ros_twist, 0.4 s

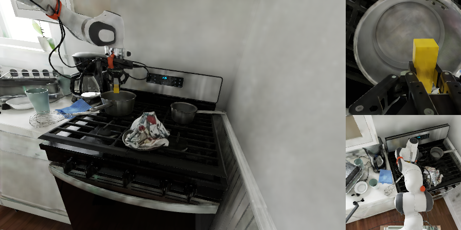R 689 22 176, 10 13 -99, -71 71 2, 27. Camera 132 -582 412, 83 36 -43, 45 -89 12

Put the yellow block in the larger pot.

twist: {linear: {x: 0.004, y: -0.010, z: -0.108}, angular: {x: 0.00, y: 0.00, z: 0.00}}
gripper: {position: 0.000}
